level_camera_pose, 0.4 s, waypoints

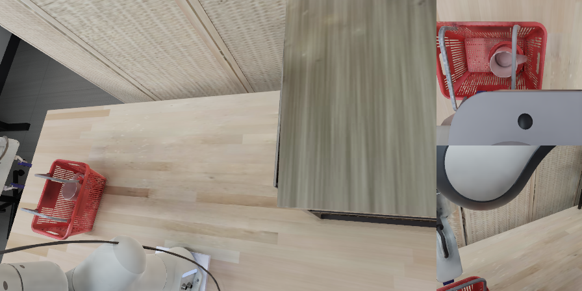R -949 583 212, 0 100 0, 22 0 98, 58. Camera 869, -38 87 32, 91 40 0
R263646303500600500522500598058

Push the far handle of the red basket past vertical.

done
